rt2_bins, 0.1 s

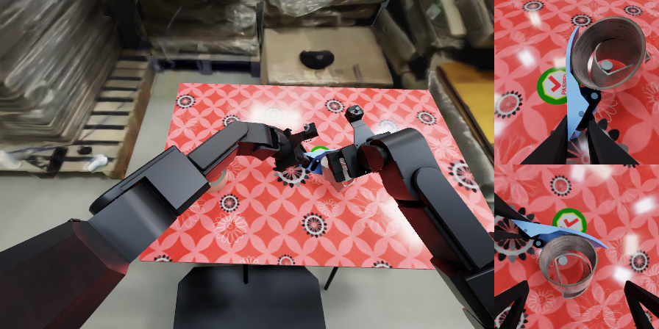R 480 -239 124, 43 -6 -90, 27 -95 19, 99. L 529 -153 50, 6 -80 -60, -100 -7 -1, 19. Base. Camera 214 27 576, 49 -3 -87, -2 -100 2

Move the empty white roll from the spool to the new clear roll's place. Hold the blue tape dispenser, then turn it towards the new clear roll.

0 125 129 124 126 131 130 0 128 128 128 128 128 128 255 128 128 128
